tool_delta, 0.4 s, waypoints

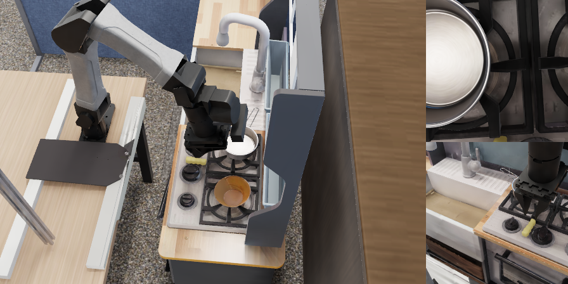R -36 957 676, 24 97 -2, -17 2 -99, 24. Camera 1009, 0 81 59, 100 0 0

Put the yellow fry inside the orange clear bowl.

R500500538498502500499
